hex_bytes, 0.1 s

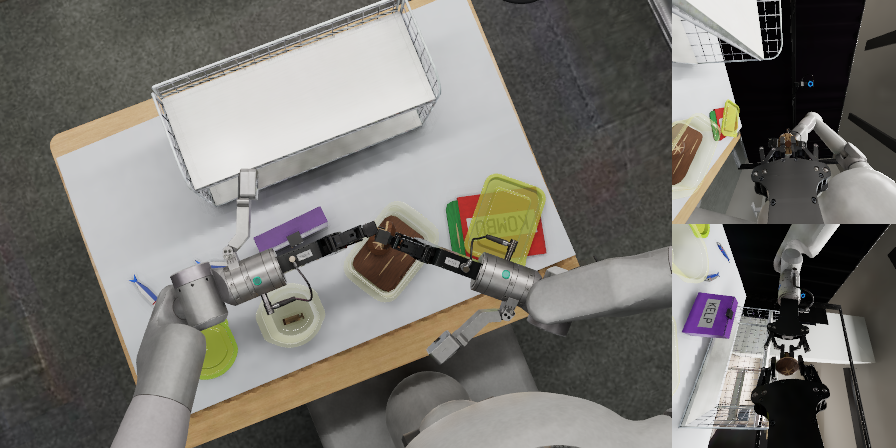R 75 1128 70, -94 0 35, -5 -99 -15, 40. L 48 1127 80, 93 0 37, 1 -100 0, 11. Camera 1378, 0 100 8, 100 0 0

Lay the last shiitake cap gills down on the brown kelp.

8088097E5800800800FFF8028087F07F67FA7FEFFF
